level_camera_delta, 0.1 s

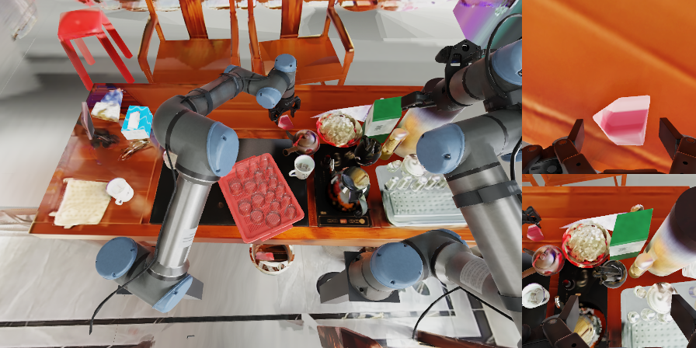R 419 570 510, 1 87 49, 100 0 -1, 87. L 87 961 796, 4 100 2, 89 -5 45, 76. Camera 1745, -2 88 48, 100 2 0

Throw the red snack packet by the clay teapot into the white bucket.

L500505500500499500499
